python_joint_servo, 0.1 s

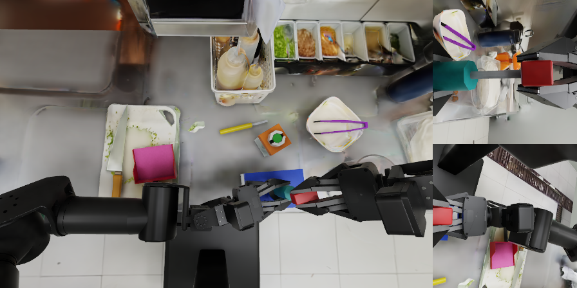R joints -71 -94 73 -141 -49 19 64, 251 -174 300, -18 69 -70, 96 27 2, 20. L joints -45 34 -96 -122 42 3 17, 251 -176 188, 25 -96 -15, -97 -26 0, 30. Camera 293 -6 707, 14 -1 -99, 0 -100 1
right.servo_j([-1.243, -1.639, 1.275, -2.463, -0.850, 0.331, 1.110])
right.gripper.move(0.020)
left.servo_j([-0.790, 0.597, -1.678, -2.122, 0.741, 0.054, 0.301])
left.gripper.move(0.030)

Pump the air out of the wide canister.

right.servo_j([-1.216, -1.633, 1.303, -2.456, -0.819, 0.321, 1.089])
right.gripper.move(0.015)
left.servo_j([-0.789, 0.599, -1.680, -2.122, 0.743, 0.059, 0.301])
left.gripper.move(0.019)
